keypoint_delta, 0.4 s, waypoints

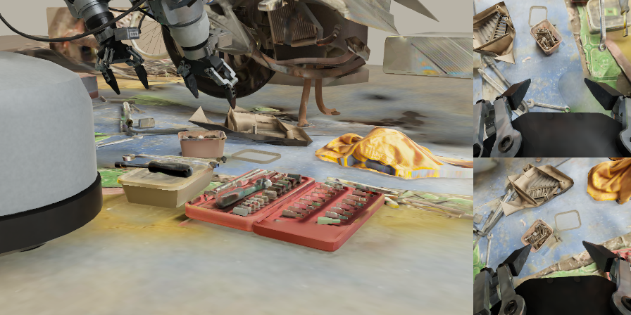R -45 179 1097, 23 86 45, 78 12 -62, 100. L -240 173 1227, 43 87 -25, -49 0 -87, 100. Camera 313, 0 26 97, 100 0 0

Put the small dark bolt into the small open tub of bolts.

R512494494497499502504500497 L500500500498500496502500504
